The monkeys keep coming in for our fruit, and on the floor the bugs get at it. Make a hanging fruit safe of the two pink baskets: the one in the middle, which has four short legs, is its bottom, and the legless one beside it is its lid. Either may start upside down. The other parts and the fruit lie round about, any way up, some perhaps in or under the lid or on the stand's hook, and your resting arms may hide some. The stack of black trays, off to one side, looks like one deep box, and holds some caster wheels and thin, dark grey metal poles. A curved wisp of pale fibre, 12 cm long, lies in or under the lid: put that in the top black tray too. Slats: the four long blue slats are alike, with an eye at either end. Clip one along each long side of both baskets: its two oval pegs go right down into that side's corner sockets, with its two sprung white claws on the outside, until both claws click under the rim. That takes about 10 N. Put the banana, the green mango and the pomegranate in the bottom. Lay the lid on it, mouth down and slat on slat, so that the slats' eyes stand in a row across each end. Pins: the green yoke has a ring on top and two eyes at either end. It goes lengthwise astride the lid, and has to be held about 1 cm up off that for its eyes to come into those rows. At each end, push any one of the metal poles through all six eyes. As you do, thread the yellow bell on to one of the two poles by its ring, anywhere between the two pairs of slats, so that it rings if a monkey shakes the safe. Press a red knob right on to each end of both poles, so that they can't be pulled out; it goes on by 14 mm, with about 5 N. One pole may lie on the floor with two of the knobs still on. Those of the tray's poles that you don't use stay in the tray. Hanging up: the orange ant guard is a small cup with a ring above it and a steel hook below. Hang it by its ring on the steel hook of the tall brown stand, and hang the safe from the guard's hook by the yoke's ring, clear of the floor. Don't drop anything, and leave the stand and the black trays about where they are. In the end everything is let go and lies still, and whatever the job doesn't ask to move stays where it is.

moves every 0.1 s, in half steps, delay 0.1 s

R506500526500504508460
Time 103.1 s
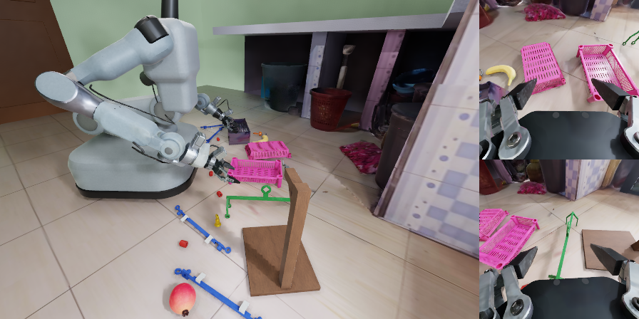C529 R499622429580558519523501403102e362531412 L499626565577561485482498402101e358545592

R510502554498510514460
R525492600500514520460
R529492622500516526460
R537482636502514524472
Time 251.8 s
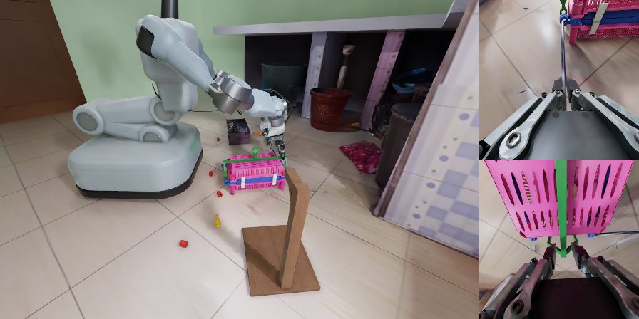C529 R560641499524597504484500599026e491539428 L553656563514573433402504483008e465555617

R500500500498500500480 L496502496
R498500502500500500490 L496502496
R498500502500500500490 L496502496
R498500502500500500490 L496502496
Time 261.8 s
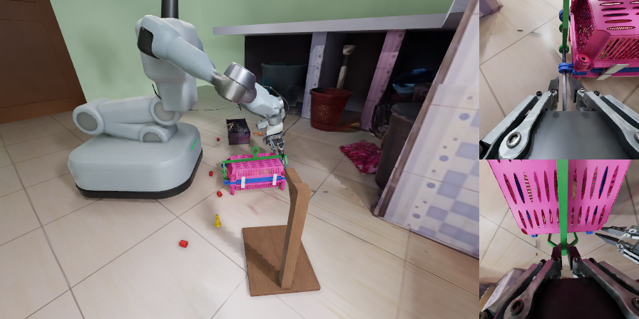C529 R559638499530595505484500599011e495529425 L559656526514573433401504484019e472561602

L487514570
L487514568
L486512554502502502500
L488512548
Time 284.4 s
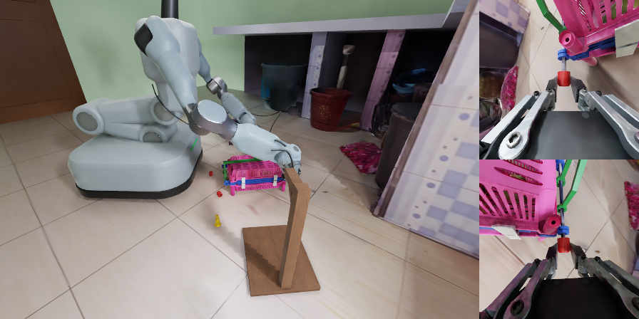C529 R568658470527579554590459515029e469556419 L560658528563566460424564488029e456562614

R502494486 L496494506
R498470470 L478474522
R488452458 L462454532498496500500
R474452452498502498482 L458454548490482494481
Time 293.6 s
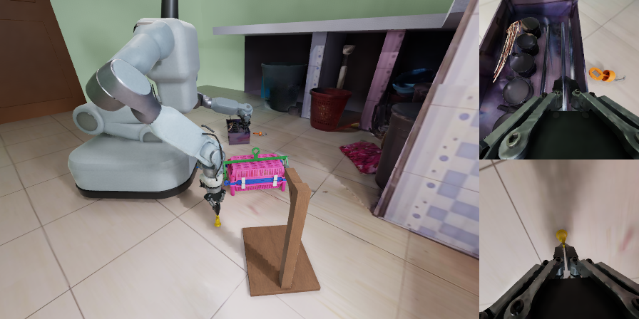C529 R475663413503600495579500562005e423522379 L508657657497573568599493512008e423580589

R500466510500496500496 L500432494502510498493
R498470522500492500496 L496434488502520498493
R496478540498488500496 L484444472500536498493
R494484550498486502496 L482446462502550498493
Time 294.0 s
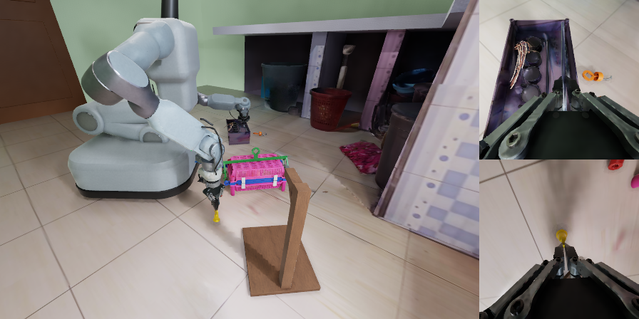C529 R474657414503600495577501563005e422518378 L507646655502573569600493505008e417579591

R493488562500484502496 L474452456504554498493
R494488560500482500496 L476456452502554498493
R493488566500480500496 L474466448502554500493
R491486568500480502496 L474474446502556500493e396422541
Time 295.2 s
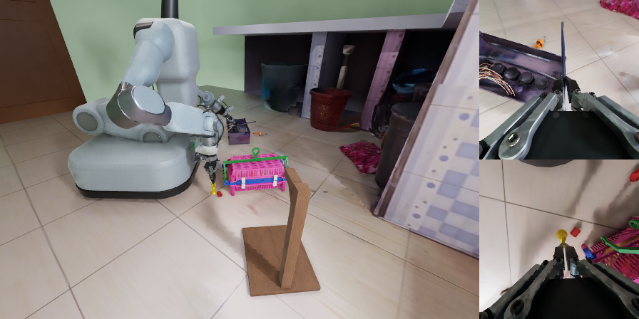C529 R466650455502600495538504592005e427538386 L495635619568570520536492407008e369533622

R497492576504474500496 L463526436500554504493
R497492578506474500496 L464526440502554504493
R499494574504476500496 L464528440502552504493e530470538
R501496574504476500496 L465528438500552502493e534480534
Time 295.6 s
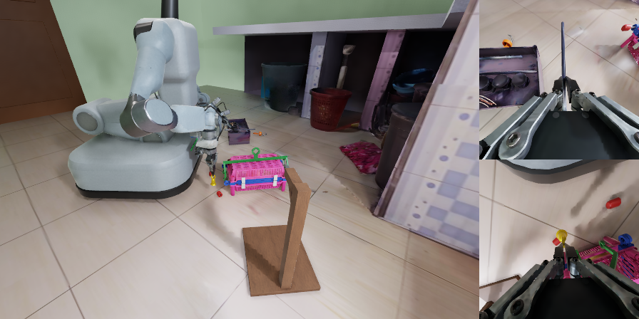C529 R465649469502600498523501597005e429547392 L489639606570571496501493400008e373523631

R503498572504476500496 L468528440500554502493
R505500564504478500496 L468528442502554502493
R508504558502480498496e540526532 L472526440502552502493
R510508550500480496496e542522532 L471528438500552502493
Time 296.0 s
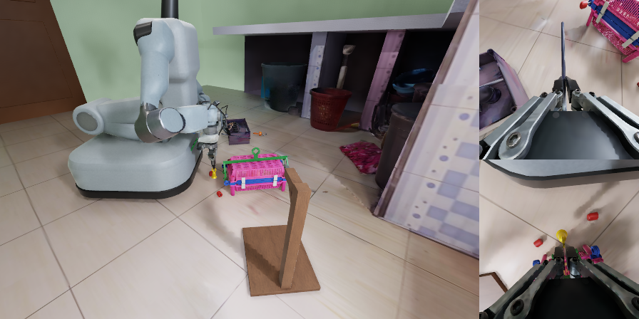C529 R464648484501600502506498600005e434555400 L483644591562572469461493408008e382520639

R514510544500482496496 L476524440500554500493
R512512540500484496496 L478524442502554500493
R518512534500486496496 L480524442500552502493
R518514528500488498496 L482522442500552502493
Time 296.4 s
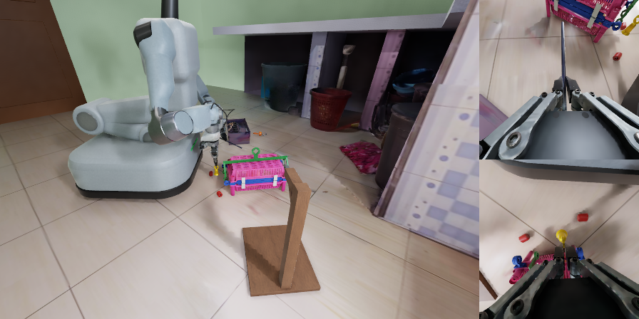C529 R467650495503600503492497600005e441560407 L475649575541573445425492435008e395524644

R524514520498492496496e538504520 L486522444500554500493
R524512518498494496496e540500518 L488520442500554500493
R526510512 L492518444500548500493
R528512508 L494516444498542500493
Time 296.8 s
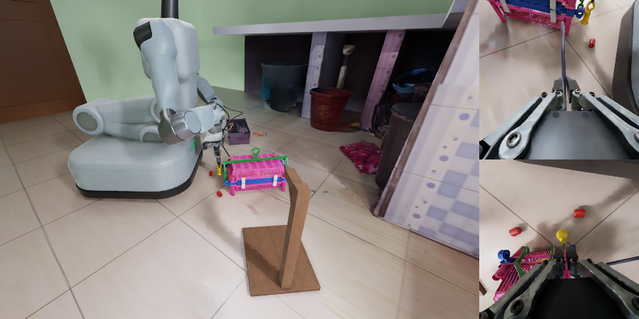C529 R471652499505600502487498599005e447562411 L470654563515573433405491469008e404533643

R530512506 L500512446498526500493
R532510504 L508506450500512500493
R526506502e530490504 L504502462
R518504502e530488500 L506496472
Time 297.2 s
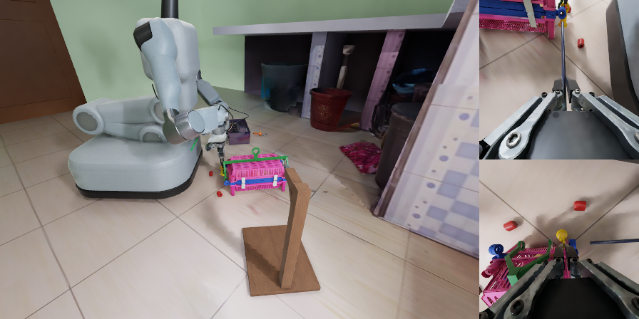C529 R475654500505600502487498599005e450562413 L469656553503573432401491486008e408541640

R512502500 L504498488
R504502500 L504498494
hold
hold
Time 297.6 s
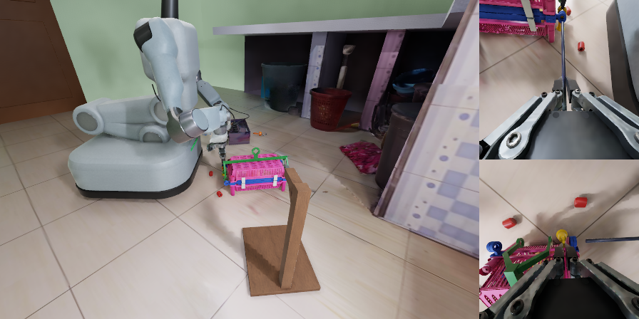C529 R477655500505600502486499599005e453561413 L470656550503573432401491486008e409542639

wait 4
L500502494
L502502488
L502502486
L502500488
L502500488
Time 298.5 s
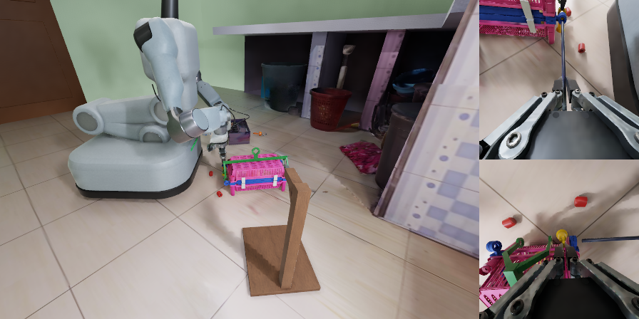C529 R477655500506600502486499599005e453561413 L470656548503573432401491486008e409544638

L502500488
L502500492
L502500496
hold
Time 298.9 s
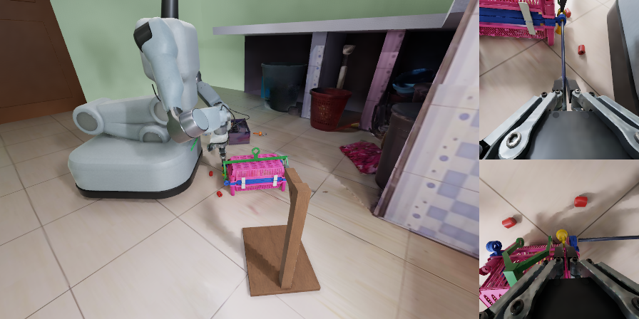C529 R477655500506600502486499599005e453561413 L470656547503573432401491486008e409545637

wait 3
L502500496
L502500492
L502500488
L502500488
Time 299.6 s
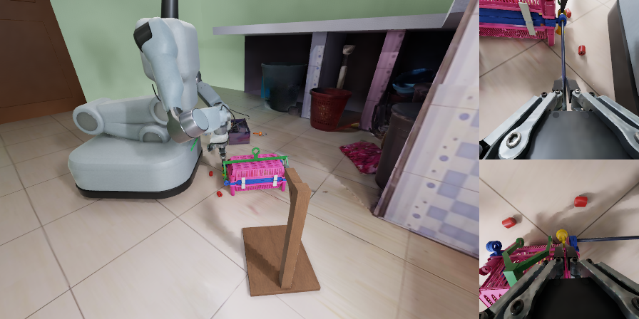C529 R477655500506600502486499599005e453561413 L470656545503573432401491486008e409546637

L504498486
L504498486
L504498484
L502500484
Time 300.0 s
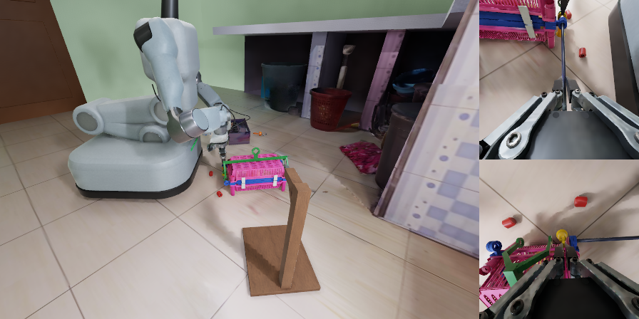C529 R477655500506600502486499599005e453561413 L471656543503573432401491486008e409547635

L502498482
L502498482
L504498482
L504500482
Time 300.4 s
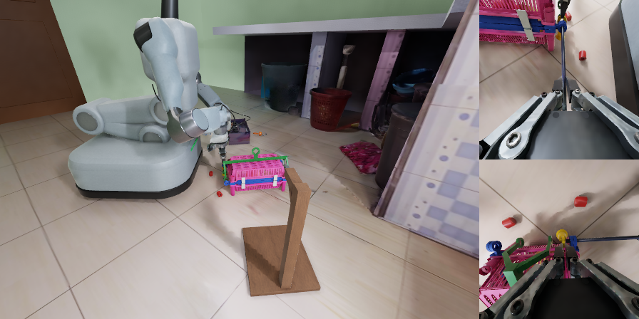C529 R477655500506600502486499599005e453561413 L471656540503573432401491486008e409549634

L504500482
L504498484
L502498490
L502498490
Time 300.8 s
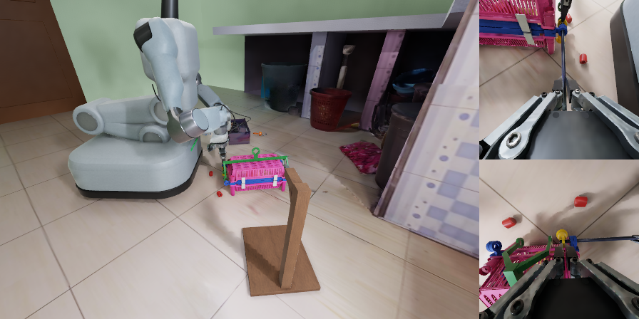C529 R477655500506600502486499599005e453561413 L472656536503573432401491486008e409551633

L502500486
L502498486
L502498494
hold
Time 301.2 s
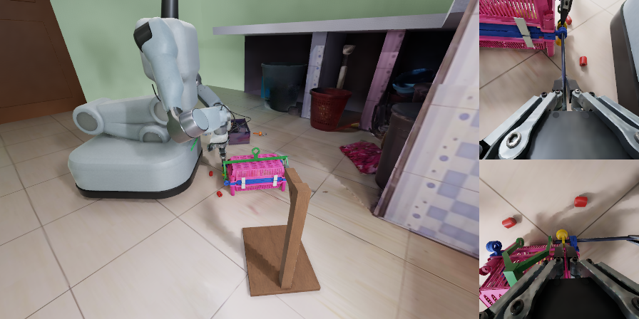C529 R477655500506600502486499599005e453561413 L472656534503573432401491486008e410552632

hold
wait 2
R500502500500498500514
R500502500500498500509
R500494500500498500506
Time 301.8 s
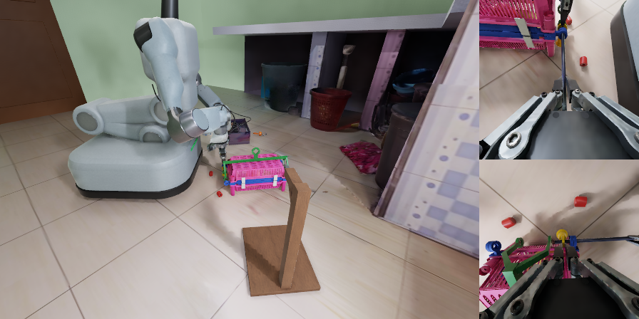C529 R477655501505600502486498599010e454561413 L472656534503573432401491486008e410552632

R500484500
R500462500e524480490
R500444500e532474488
R506432492
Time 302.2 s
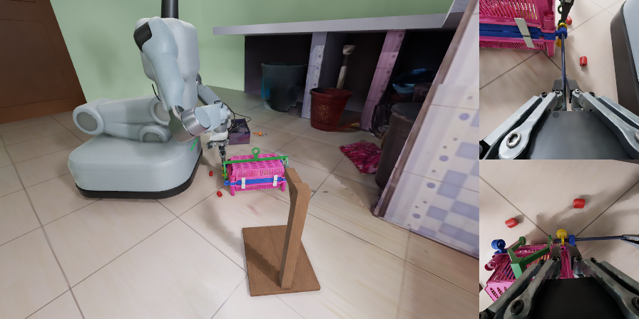C529 R477650500505600502486498599013e456559412 L472656534503573432401491486008e410552632

R504432486
R510438474500500500517
R512444466500500502517e528448464
R514454462498498500512e532442464
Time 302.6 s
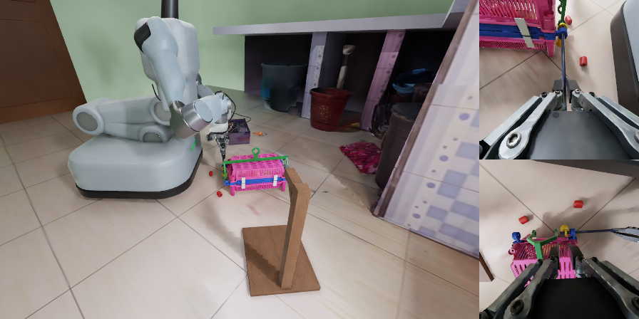C529 R477639497504600502486498599018e458554408 L472656534503573432401491486008e410552632

R516458464
R512480466500500502500
R516500464e512460476
R518520470496500502500e520466488
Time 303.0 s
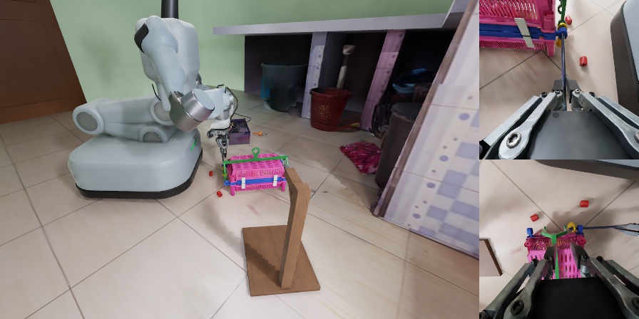C529 R480632489503600502486498599030e462544401 L472656534503573432401491486008e410552632

R516532472494500504500
R508536486
R504536492
R496528496e512496506
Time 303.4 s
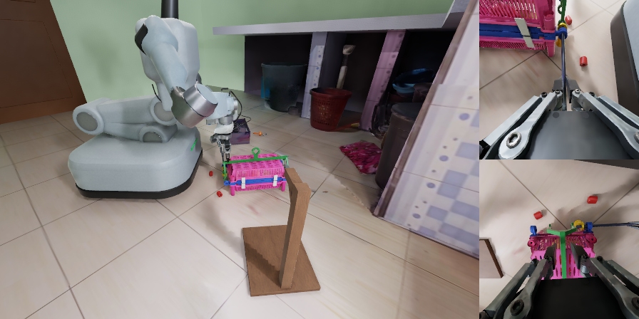C529 R483637486502600500486500599030e464540400 L472656534503573432401491486008e410552632

R496520496e516490504
R502508496
hold
R498500500500500500470
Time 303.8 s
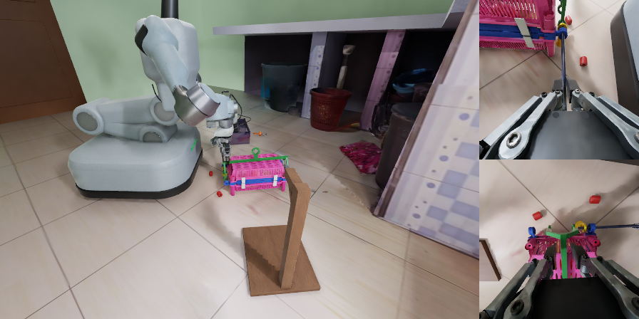C529 R483640485501600500486500599030e466540401 L472656534503573432401491486008e410552632

R498500498500500500470
R498500498500500500482
R498500498500500500490
R498500498500500500490
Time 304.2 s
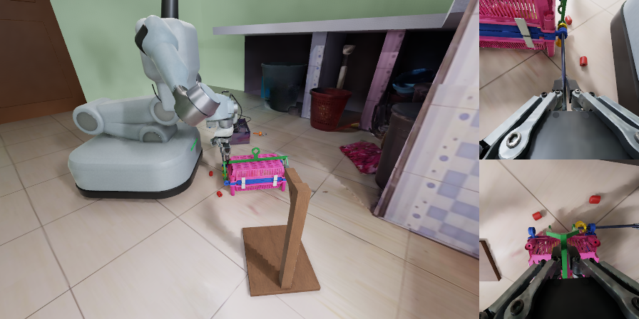C529 R483640485501600500486500599011e466540401 L472656534503573432401491486008e410552632

R498500500500500500490
R500500500
hold
R500496500
R500490502498500502490
R500486502498500504490
R502486504e522480502
R502492502e518482500
hold
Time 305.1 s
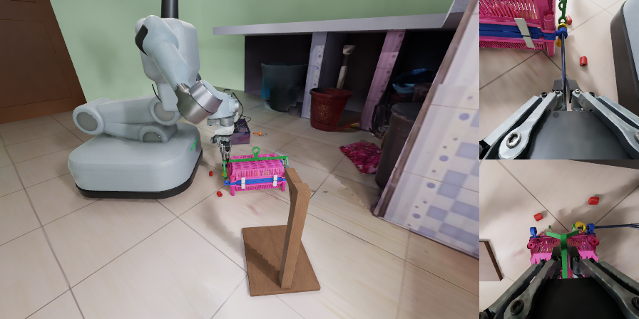C529 R483638485500600499486501599011e468538401 L472656534503573432401491486008e410552632

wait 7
L500500496
L500502492
L502502490
L500502490
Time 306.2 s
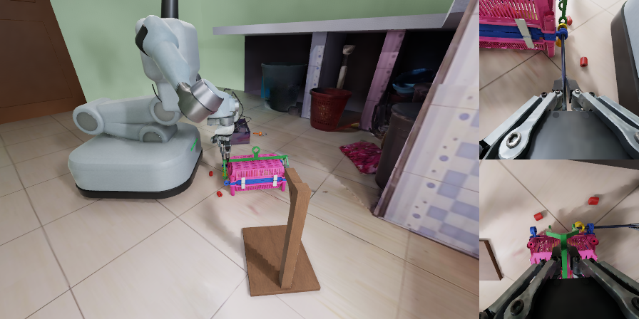C529 R483638485500600499486501599011e469537401 L472656533503573432401491486008e410552631

L500502488
L500502486
L502500482
L504500482
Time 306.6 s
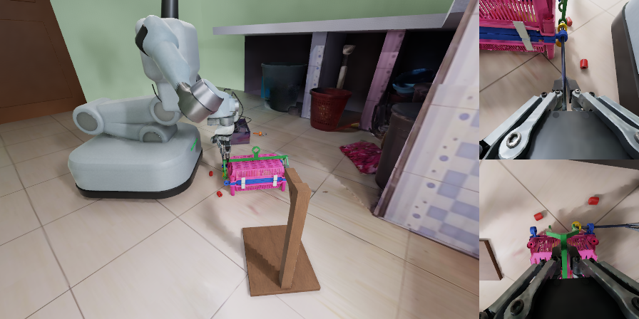C529 R483638485500600499486501599011e469537401 L472657531503573432401491486008e410554630

L504500478
L504500474
L504500470
L504500470
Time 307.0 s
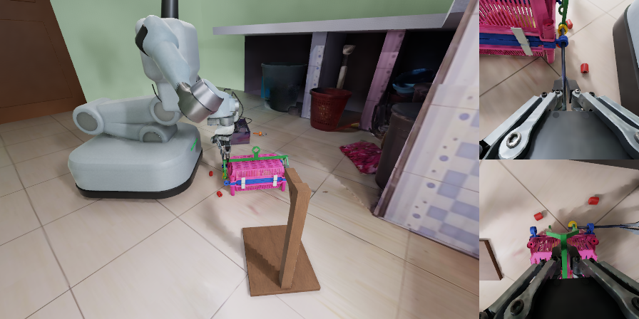C529 R483638485500600499486501599011e469537401 L473657527503573432401491486008e411556628

L504498472
L504498472
L504500470
L504500470
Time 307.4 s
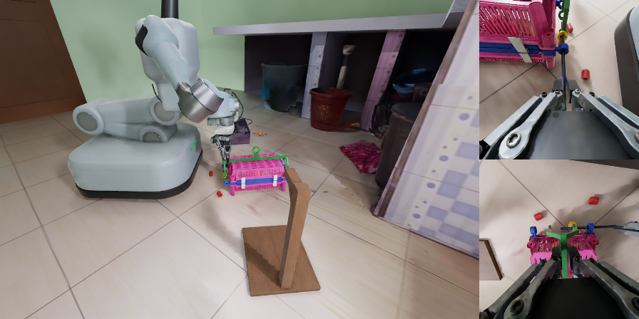C529 R483638485500600499486501599011e469537401 L474657521503573432401491486008e411559625

L504500472
L504500472
L504500474
L502502478
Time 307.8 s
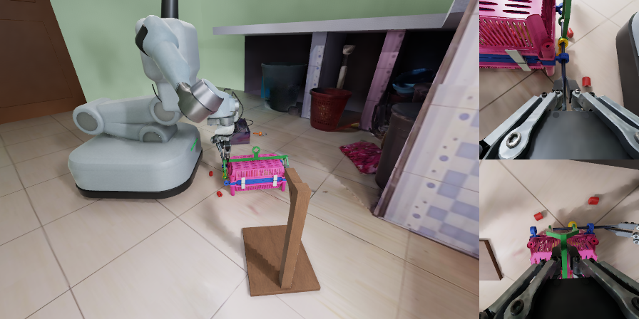C529 R483638485500600499486501599011e469537401 L475656515503573432401491486008e412562622

L502502484
L502502490
L502502492
L502502488
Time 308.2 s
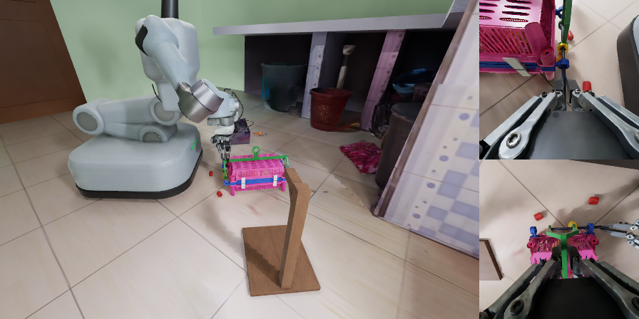C529 R483638485500600499486501599011e469537401 L475656513503573432401491486008e413563620

L502502484
L502502486
L500502494
hold
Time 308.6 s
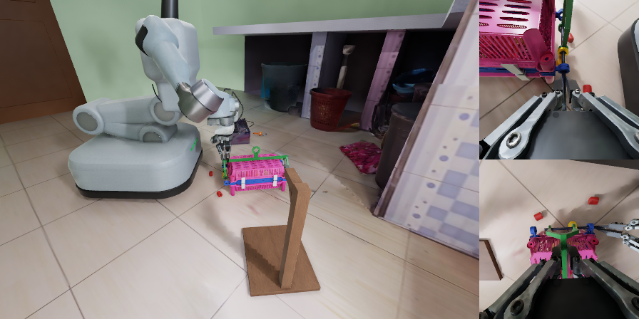C529 R483638485500600499486501599011e469537401 L475656510503573431401491486008e413565619

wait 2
L500502500502500500514
L500502500502500500513
L500500498500500500510
hold
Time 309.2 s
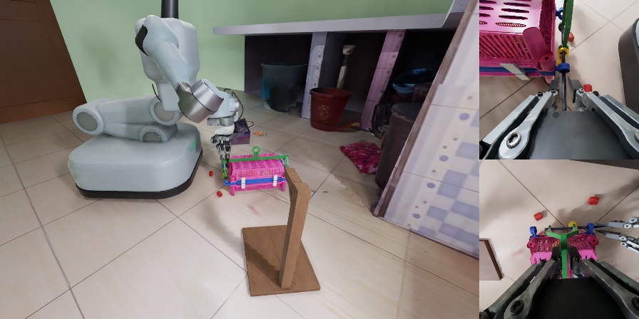C529 R483638485500600499486501599011e469537401 L475657510503573432401491486018e414565619

hold
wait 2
L496502518
L492504538
L490508552
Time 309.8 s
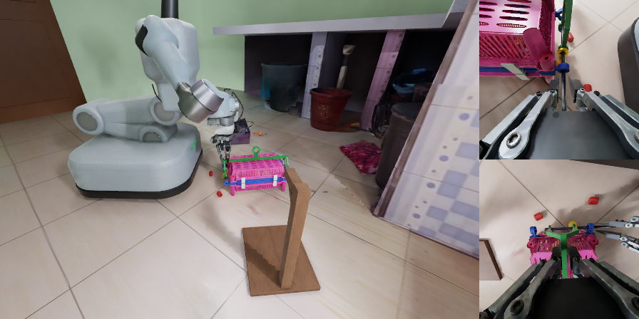C529 R483638485500600499486501599011e469537401 L475656510503573432401491487019e413564619

L492508550
L492508544
L492508538
L494506526
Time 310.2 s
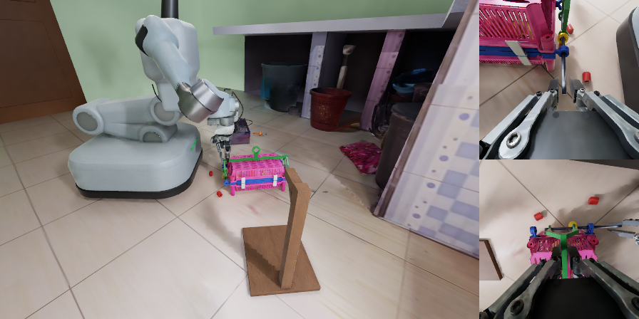C529 R483638485500600499486501599011e469537401 L474658520503573432401491486019e412560624

L496504520
L496504512502498502480
L496504506502498502480
L498500502500500500489
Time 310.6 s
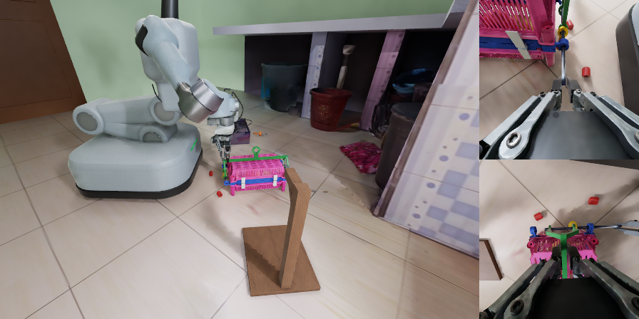C529 R483638485500600499486501599011e469537401 L473658523503573432401491486009e411558626

L498500502500500500493
L498500502500500500493
L500500502500500500493
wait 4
L502500488
L502500474
L502500478
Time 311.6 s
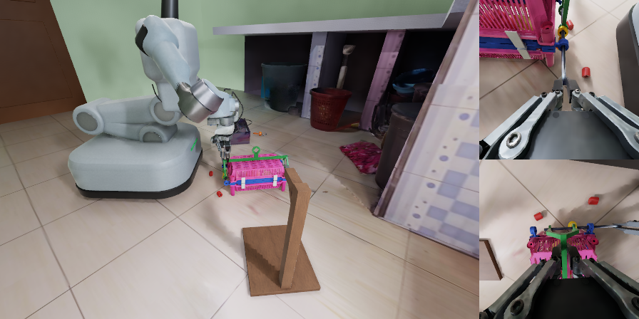C529 R483638485500600499486501599011e469537401 L473658523503573432401491486008e411558626

L502500480
L504500480
L502498480
L502500484
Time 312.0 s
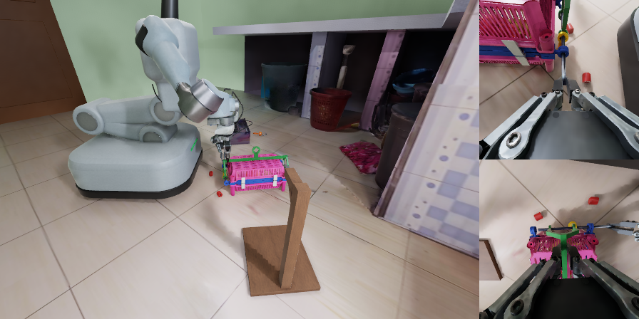C529 R483638485500600499486501599011e469537401 L474658518503573432401491486008e412561623

L504500484
L502500484
L502500486
L502500486
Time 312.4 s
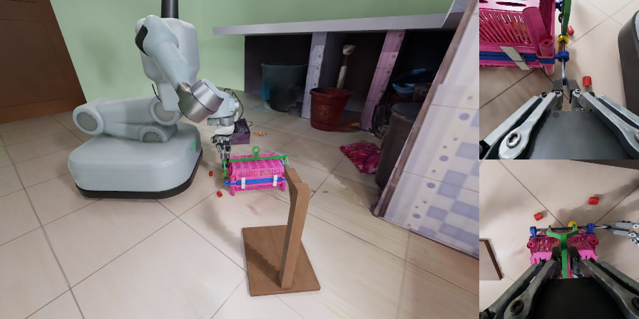C529 R483638485500600499486501599011e469537401 L474658516503573432401491486008e412562622

L504500486
L502500492
hold
hold
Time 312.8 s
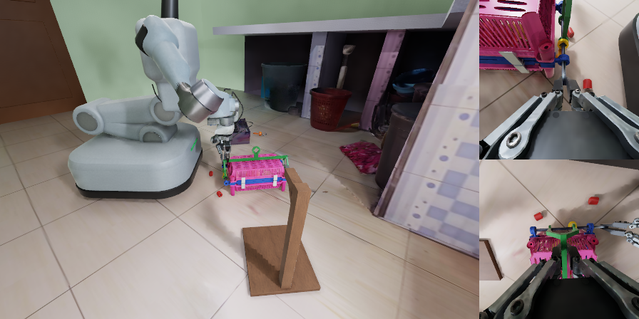C529 R483638485500600499486501599011e469537401 L474658514503573432401491486008e412563620

hold
L502502490
L502500482
L502500480
Re516484500 L502500488
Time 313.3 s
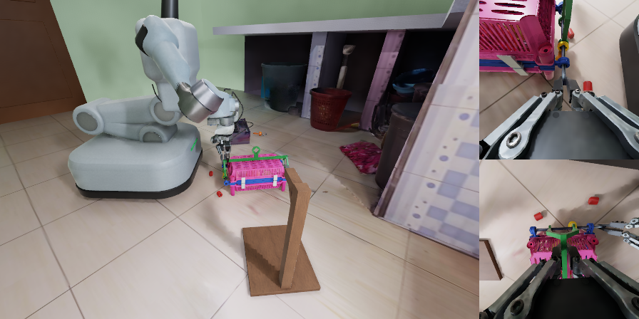C529 R483638485500600499486501599011e470537401 L475658512503573432401491486008e413564619

Re520480502 L502500490
L502500488
L504500484
L504500484
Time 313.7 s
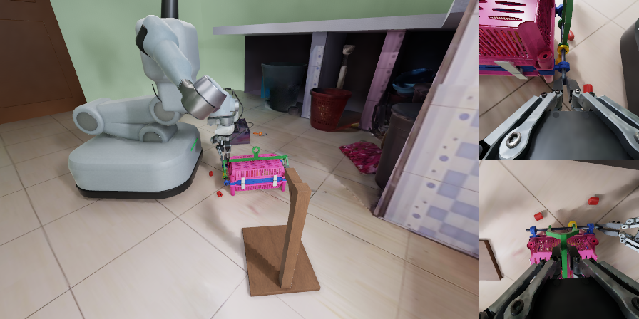C529 R483638485500600499486501599011e472535402 L475658509503573432401491486008e413565618

R500500500500500502523e510488500 L502500492500500500514
R500500500500500502523e510488500 L500500498500500500513
R504500498500500500519 L502500500500500500511
R502502496500502500505
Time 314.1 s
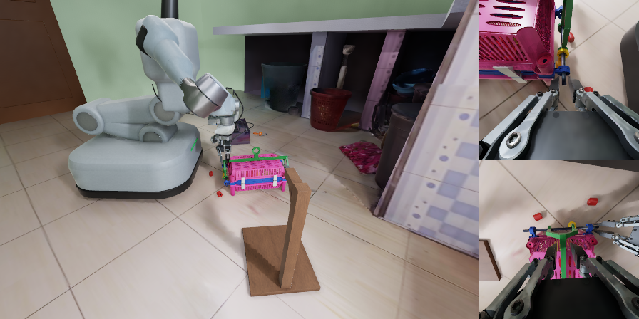C529 R483638486499600500486500599030e473534402 L475658508503573432401491486018e414566617

R500502496
R500502496
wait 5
R500470496500498498500 L498478522
R500440494 L496454544
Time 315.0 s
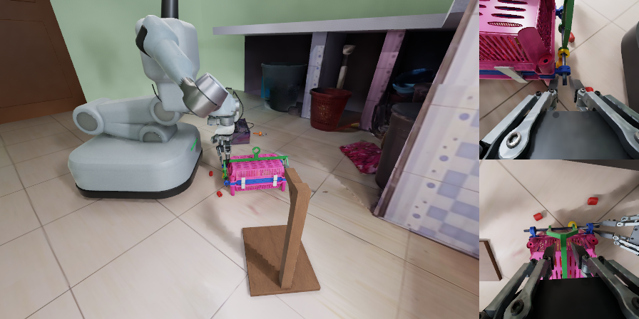C529 R483637485499600499486501599033e472533401 L475658508503573432401491486020e414565618

R500426478504494490514 L502442546500496504500
R500430462506490484514 L504440532496492510500
R484454448506486484509e439438434 L512442516492488518521
R480476448508482480500e423440437 L516448512492484524521
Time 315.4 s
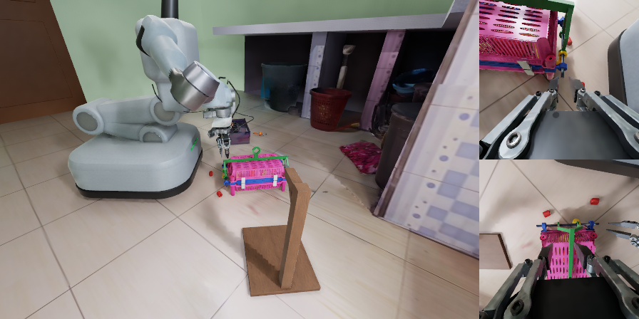C529 R483625478507600502482500598045e465524392 L475647516501572431403483482023e412560624

R467514438508482480500 L520446506492482526515
R457540438508482478500 L522446508492482526500
R442572442506480478500 L524448504490482526500
R432592453508480478500 L524452502490482528500
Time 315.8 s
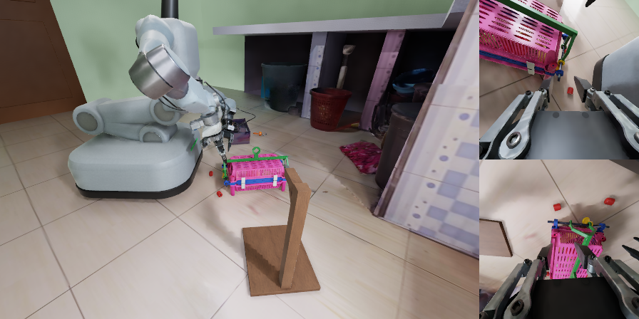C529 R480628467526596510468499595046e448515381 L478636517495567426412462472041e412560625

R430606459508482482500 L524458498488484528500
R434608459506484482500 L526464496486484526500
R446600470504488484500e484548510 L524470494484484528500
R450596476502490488500e490558516 L522474492484484528500e526498506
